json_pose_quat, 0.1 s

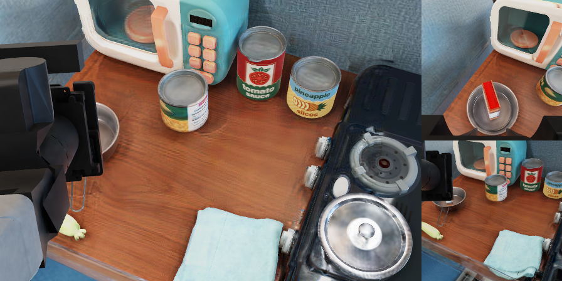R 274 140 66, 74 37 -57, 45 -89 0, 40. Camera 7 -145 579, 54 22 -81, 37 -93 0
{"arm": {"position": [0.274, 0.140, 0.066], "rotation": [0.107, -0.861, -0.203, -0.453], "gripper": 0.040}}

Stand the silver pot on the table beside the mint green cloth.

{"arm": {"position": [0.272, 0.138, 0.053], "rotation": [0.102, -0.872, -0.205, -0.433]}}
